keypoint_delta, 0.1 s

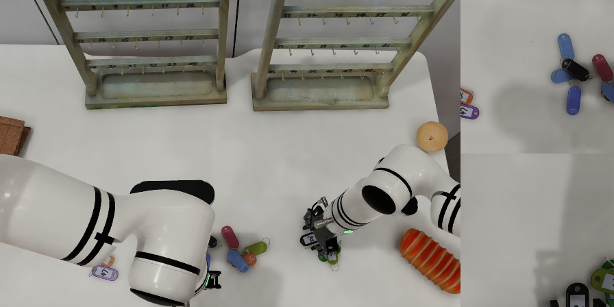R 198 852 158, -10 99 -3, 33 0 -94, 37. L -30 706 57, 0 100 0, 100 0 2, 37. Camera 866, 4 93 36, 100 -4 0

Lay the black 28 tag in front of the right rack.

R501502500505500496501499506 L500500500495500500504500500
